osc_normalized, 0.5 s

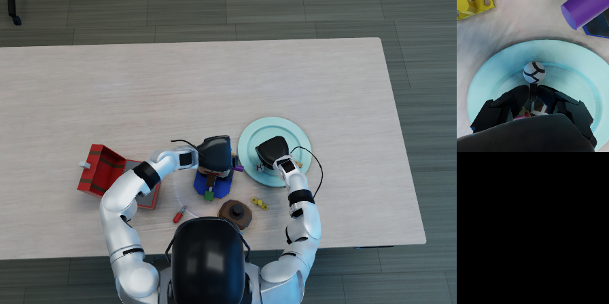R 366 -167 33, -1 -3 -100, 76 65 -3, 7, tips -8 76 127, -7 89 126, -47 40 57. L 342 -22 162, 42 -11 -90, -21 -98 3, 7, tips 1 77 120, 0 91 125, 45 46 56. Camera 28 -32 1064, 34 -1 -94, -1 -100 1

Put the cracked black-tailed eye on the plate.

[0.000, 0.000, 0.000, 0.000, 0.000, 0.000, 1.00, 0.000, 0.000, 0.000, 0.000, 0.000, 0.000, 0.000, 0.000, 0.000, -0.011, 0.012, -0.025, 0.026, -0.003, -0.005, 1.00, 0.000, 0.000, 0.000, 0.000, 0.000, 0.000, 0.000, 0.000, 0.000]
